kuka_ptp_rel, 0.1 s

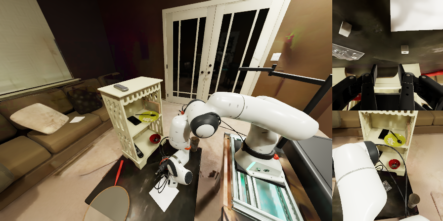R joints 24 77 -1 -99 -135 135 -3, 539 126 71, 70 -26 -66, 34 94 0, 42. Camera 255 553 967, 40 -76 -51, -90 -44 -4

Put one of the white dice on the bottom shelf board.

PTP_REL {A1 -0.20, A2 1.39, A3 0.37, A4 2.66, A5 0.94, A6 0.54, A7 -1.65}
GRIP(42.3)
